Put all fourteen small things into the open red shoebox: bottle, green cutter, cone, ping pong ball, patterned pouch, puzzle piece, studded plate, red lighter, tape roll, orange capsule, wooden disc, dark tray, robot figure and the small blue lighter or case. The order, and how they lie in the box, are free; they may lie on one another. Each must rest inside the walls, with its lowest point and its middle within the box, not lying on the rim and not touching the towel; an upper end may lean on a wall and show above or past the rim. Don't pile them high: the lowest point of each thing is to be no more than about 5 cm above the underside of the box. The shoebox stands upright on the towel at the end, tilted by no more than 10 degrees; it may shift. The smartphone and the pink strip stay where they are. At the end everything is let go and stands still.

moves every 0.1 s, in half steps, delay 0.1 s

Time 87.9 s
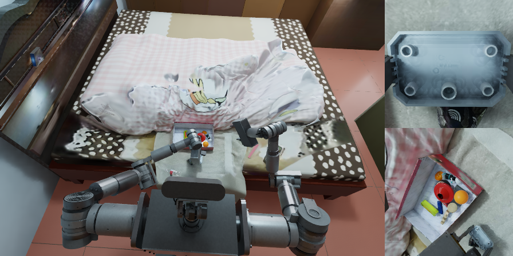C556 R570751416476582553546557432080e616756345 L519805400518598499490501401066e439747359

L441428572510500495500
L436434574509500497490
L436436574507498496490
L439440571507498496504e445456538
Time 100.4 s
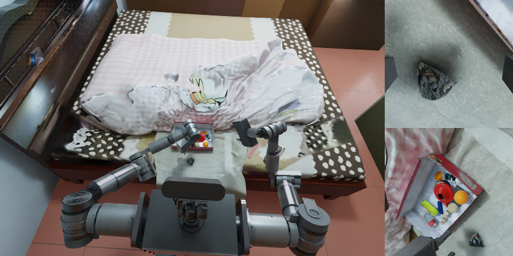C556 R570751416476582553546557432080e616756345 L504800406500600501572499569066e439740364

L517516457e502518488
L503504490
hold
hold
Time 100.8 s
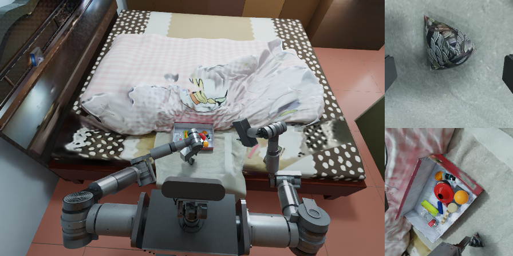C556 R570751416476582553546557432080e616756345 L508803398500600501573500568066e439744361

hold
L502510499498498499500
L503520497
L504526495
L504526495
L501526496e508522481
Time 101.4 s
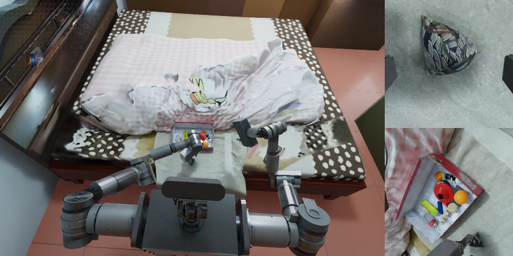C556 R570751416476582553546557432080e616756345 L508807397500600500572500569066e439745360

L501526498e506522479
L504528493
L501528496
L499526498
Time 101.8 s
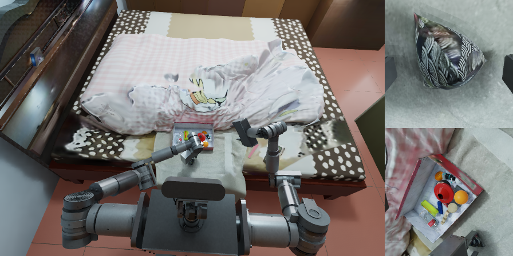C556 R570751416476582553546557432080e616756345 L509813397500600500572500569066e441748358

L499526498
L500516500499500498468
L498506499498500499468
L498500499500500500487e507508490
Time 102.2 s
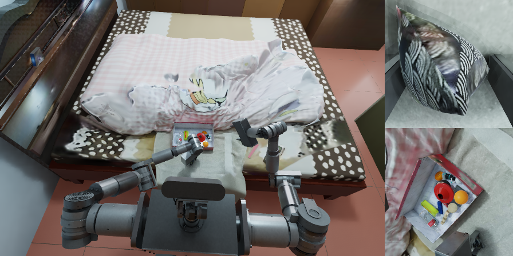C556 R570751416476582553546557432080e616756345 L509816397501600500572500569046e441749357

L500500500500500500491e508510488
L502502494500500500491
L502498499500500500491
L499474502
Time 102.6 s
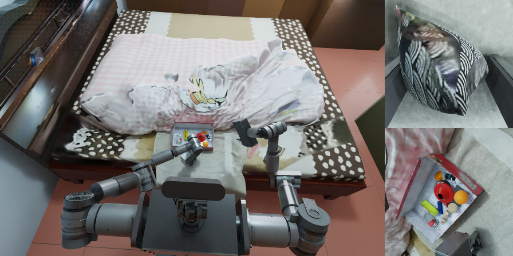C556 R570751416476582553546557432080e616756345 L509816397501600500572500569044e441750356

L499448504
L504426535514508494490
L506414564529516488490
L501420586534518485490
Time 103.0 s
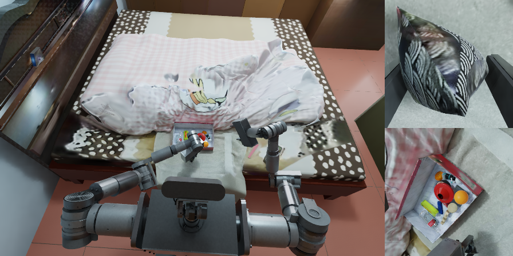C556 R570751416476582553546557432080e616756345 L510805401504600506575493566044e440748358

L498430596533516487490
L495438593531516488490
L498442589531516487490
L494468553519508493490
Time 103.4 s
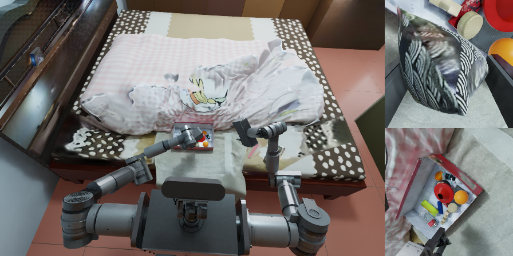C556 R570751416476582553546557432080e616756345 L511790419517595528581471551044e432745363

L492492514e495508496
Le504510493
hold
hold
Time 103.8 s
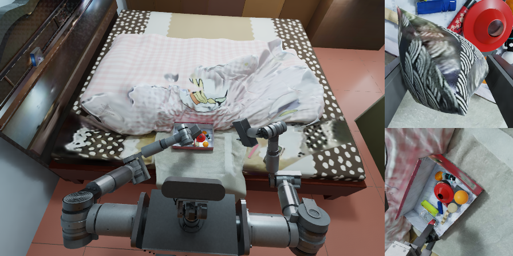C556 R570751416476582553546557432080e616756345 L510788424518593532582467548044e429745364

hold
L503508511502502499490e500500500
L511528539504510499490e501492504
L513552573508516502490e505480512
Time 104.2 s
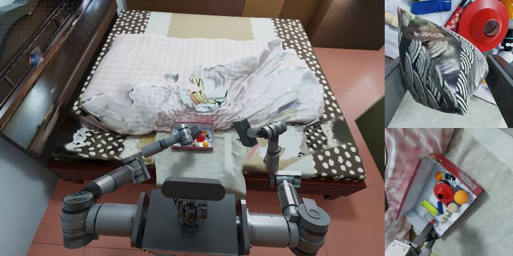C556 R570751416476582553546557432080e616756345 L511790426520592533582466545044e430745364

L508564597512518502490e506474516
L496562603516518503490e506474516
L483552591513512504490e504476514
L484532558510508503490e503482509
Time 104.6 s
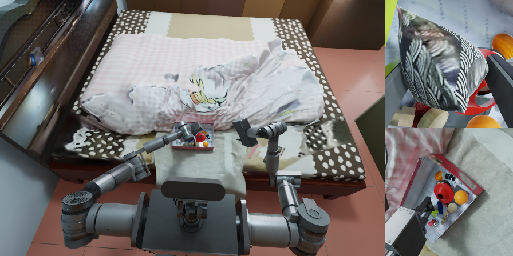C556 R570751416476582553546557432080e616756345 L512802445524589539588463531044e430740367

L491510524e501494504
L496502505
hold
hold
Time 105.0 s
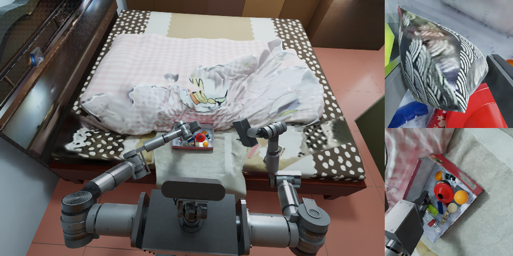C556 R570751416476582553546557432080e616756345 L511805450524588541589463527044e431739367

hold
L500512500
L500524500498498501490
L499518498498498501514
L502502499500500500513e512516487
L499480496e503516489
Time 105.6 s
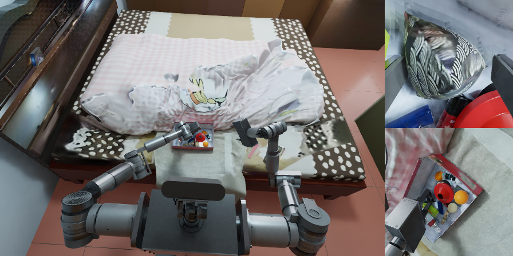C556 R570751416476582553546557432080e616756345 L510807451523588541589464527057e431739367

L500464487
L487446475
L473438458
L467440450501500498523
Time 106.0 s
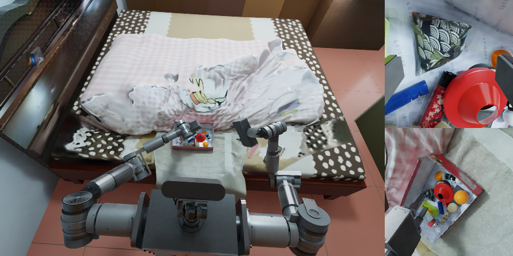C556 R570751416476582553546557432080e616756345 L510798446524588540589463527057e429742366

L466444448501500498523
L467448450500500500507e471528485
L470450453e482526484
L488474471
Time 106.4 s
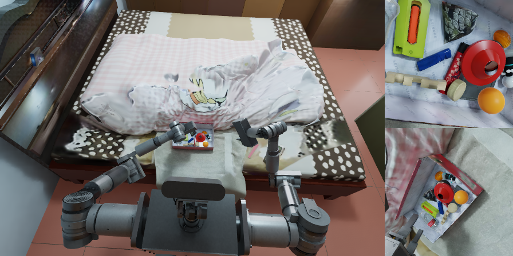C556 R570751416476582553546557432080e616756345 L502785434524588540589464527080e421747364

L496494493
hold
hold
hold
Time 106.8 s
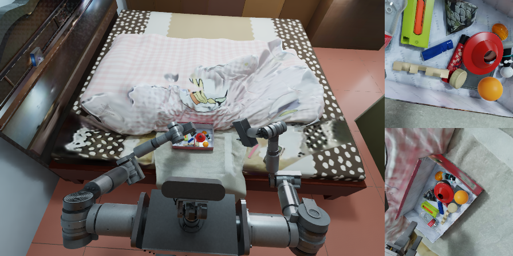C556 R570751416476582553546557432080e616756345 L501784432524588540589463527080e420748363

hold
hold
hold
hold
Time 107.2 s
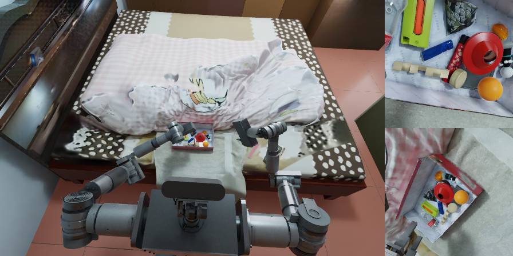C556 R570751416476582553546557432080e616756345 L501784432524588540589463527080e420748363

hold
hold
hold
hold
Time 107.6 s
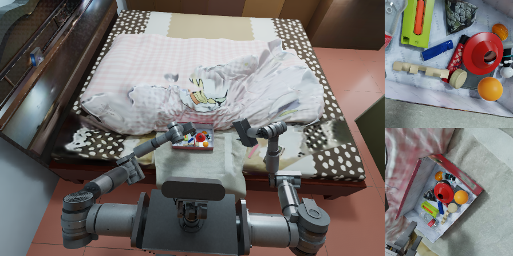C556 R570751416476582553546557432080e616756345 L501784433524588540589463527080e420748363

hold
hold
hold
hold
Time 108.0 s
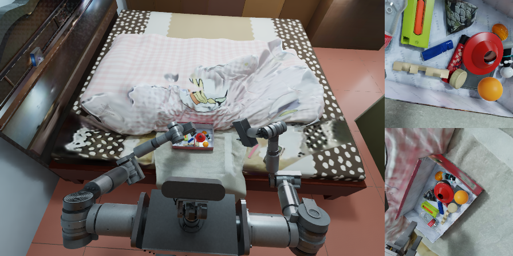C556 R570751416476582553546557432080e616756345 L501784433524588540589463527080e420748363

done
